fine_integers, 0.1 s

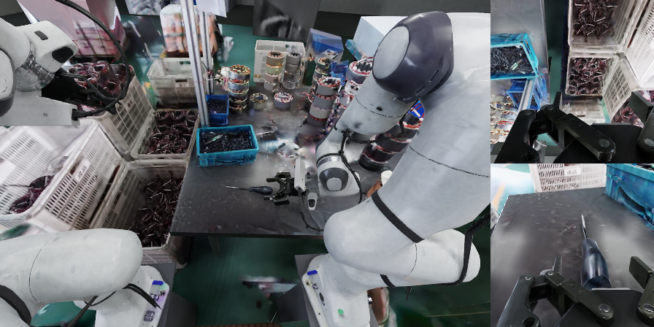R 335 -130 37, 23 88 -41, 96 -26 -2, 88. L 353 361 410, 52 2 -85, -1 100 1, 88. Camera -103 2 708, 66 -6 -75, -6 -100 3
33457,-13031,3666,-17464,-13165,-11109,8827,35307,36109,40978,-130,25920,232,8805

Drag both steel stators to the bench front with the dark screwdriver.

33405,-12730,2287,-17395,-13544,-11077,8828,35308,36108,40979,-129,25920,232,8806
